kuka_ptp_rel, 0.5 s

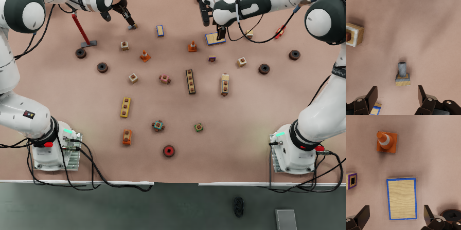R joints 18 28 15 -112 -11 138 -61, 520 -203 68, -2 0 -100, 98 18 -2, 89. L joints -19 28 -8 -114 -10 153 -136, 587 229 77, 12 -22 -97, 86 50 0, 68. Camera -264 -1 1123, 31 1 -95, 1 -100 0

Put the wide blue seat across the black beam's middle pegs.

R: PTP_REL {A1 -0.18, A2 -0.03, A3 0.20, A4 0.03, A5 -0.16, A6 -0.04, A7 0.10}
L: PTP_REL {A1 -0.35, A2 -0.13, A3 0.35, A4 -0.03, A5 -0.23, A6 -0.14, A7 0.17}
L: GRIP(67.9)
